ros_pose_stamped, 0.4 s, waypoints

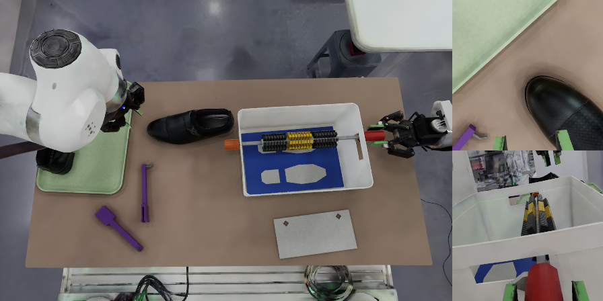R 520 -424 103, -4 100 0, 99 4 -10, 44. L 561 244 166, 6 2 -100, 78 -63 3, 36. Camera 305 3 847, 23 -1 -97, -2 -100 0
right_pose: {position: {x: 0.5200, y: -0.4239, z: 0.1028}, orientation: {x: -0.516, y: -0.484, z: -0.465, w: 0.533}}
right_gripper: {position: 0.0441}
left_pose: {position: {x: 0.5608, y: 0.2445, z: 0.1661}, orientation: {x: 0.902, y: 0.431, z: 0.029, w: 0.004}}
left_gripper: {position: 0.0361}

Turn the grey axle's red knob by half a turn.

right_pose: {position: {x: 0.5200, y: -0.4239, z: 0.1024}, orientation: {x: -0.484, y: -0.515, z: -0.498, w: 0.502}}
right_gripper: {position: 0.0437}
left_pose: {position: {x: 0.5842, y: 0.1034, z: 0.1811}, orientation: {x: 0.771, y: 0.634, z: 0.045, w: 0.035}}
left_gripper: {position: 0.0364}
